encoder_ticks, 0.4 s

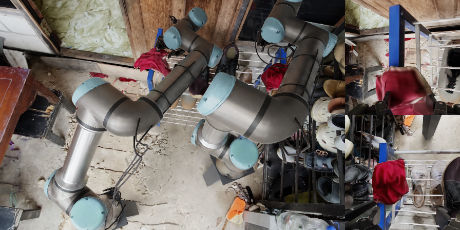R joints 37 -94 107 -107 -99 -23, 356 -621 244, -9 -15 -98, 48 86 -17, 88. L joints 31 -43 54 -85 -66 -212, 589 -189 132, 23 41 -88, -43 -77 -47, 60. Camera -83 22 1146, 33 -13 -94, -36 -93 0
2475,980,3271,827,918,1783,88,2405,1554,2659,1077,1301,-368,60

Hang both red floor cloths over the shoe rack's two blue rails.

2475,980,3271,827,918,1783,88,2404,1555,2659,1077,1300,-368,20
